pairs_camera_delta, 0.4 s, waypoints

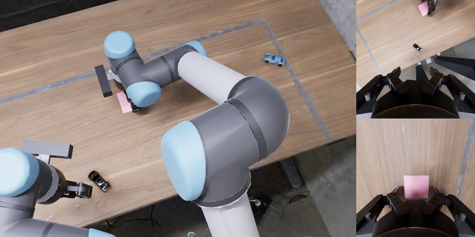R -147 -65 1255, 0 42 91, -34 -85 39, 85. L -255 163 890, 2 29 96, 100 8 -4, 85. Camera 1135, 0 -41 -91

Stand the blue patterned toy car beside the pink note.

R: position x=+31 y=-33 z=-47 rotation rx=+0.0 ry=+1.2 rz=+2.5 grip=+1 | L: position x=+54 y=+16 z=+117 rotation rx=+15.5 ry=-18.9 rz=-32.0
